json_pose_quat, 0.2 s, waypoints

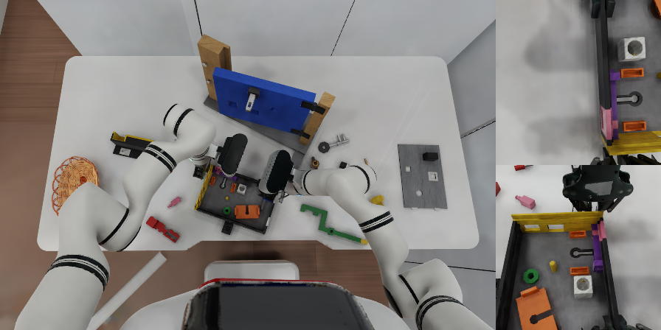R 315 -32 24, 17 47 -87, 94 -34 -1, 8. L 366 126 22, 1 3 -100, -94 34 0, 9. Camera 147 19 872, 25 -1 -97, -2 -100 1
{"right": {"position": [0.315, -0.032, 0.024], "rotation": [0.151, -0.792, -0.553, -0.210], "gripper": 0.008}, "left": {"position": [0.366, 0.126, 0.022], "rotation": [0.011, -0.573, 0.820, 0.008], "gripper": 0.009}}

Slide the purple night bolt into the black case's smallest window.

{"right": {"gripper": 0.000}, "left": {"position": [0.365, 0.126, 0.022], "rotation": [0.013, -0.573, 0.819, 0.011], "gripper": 0.024}}
